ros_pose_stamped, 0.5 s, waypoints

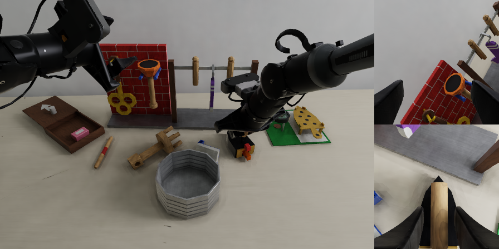R 477 -143 54, 46 15 -88, 32 -95 0, 34. L 478 112 279, 83 -52 -21, -49 -50 -71, 77. Camera 5 -20 452, 78 1 -62, 0 -100 -2
right_pose: {position: {x: 0.4775, y: -0.1426, z: 0.0538}, orientation: {x: -0.956, y: -0.155, z: -0.245, w: 0.040}}
right_gripper: {position: 0.0344}
left_pose: {position: {x: 0.4781, y: 0.1121, z: 0.2788}, orientation: {x: -0.602, y: 0.492, z: -0.623, w: 0.079}}
left_gripper: {position: 0.0770}

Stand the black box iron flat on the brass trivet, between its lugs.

right_pose: {position: {x: 0.4811, y: -0.1413, z: 0.0576}, orientation: {x: -0.954, y: -0.160, z: -0.251, w: 0.039}}
right_gripper: {position: 0.0330}
left_gripper: {position: 0.0780}
